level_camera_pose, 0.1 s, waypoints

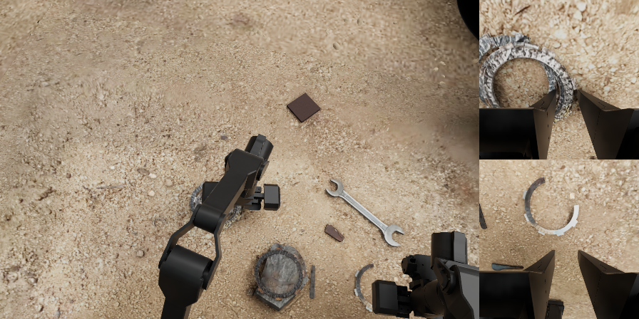R 349 856 74, -1 100 -3, 99 1 -13, 29. L -2 949 329, -7 100 1, 100 7 -2, 27. Camera 958, 0 90 44, 100 0 0
R587714269499600497599501487029 L500737332493600501600507498027

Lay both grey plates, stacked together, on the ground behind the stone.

R587714269499600497599501486029 L499737332492600502600508498000
